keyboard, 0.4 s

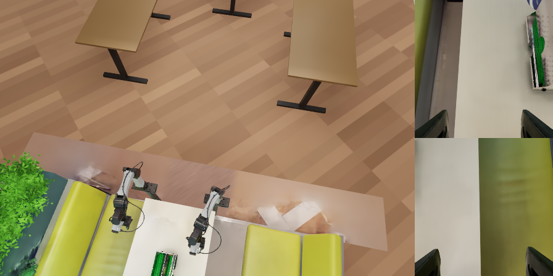R -579 1852 165, -11 82 -56, -98 0 19, 68. L -76 1860 26, -10 77 -64, -99 1 17, 59. Camera 2421, 0 91 41, 100 0 0

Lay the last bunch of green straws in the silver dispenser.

R> x1 L> r1
